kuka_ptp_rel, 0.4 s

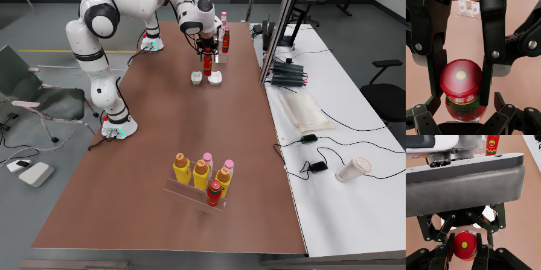R joints 20 5 10 -110 32 130 -71, 527 -129 335, 6 53 -85, 99 -11 0, 36. L joints -6 52 -57 -85 17 151 40, 528 -136 264, 3 -70 -72, -100 -3 -1, 81. Camera 534 -1246 930, -2 59 -80, 100 4 0

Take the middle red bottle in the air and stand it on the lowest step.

R: GRIP(0.0)
L: PTP_REL {A1 0.19, A2 0.06, A3 -0.15, A4 -0.25, A5 0.06, A6 0.26, A7 0.31}
L: GRIP(42.0)
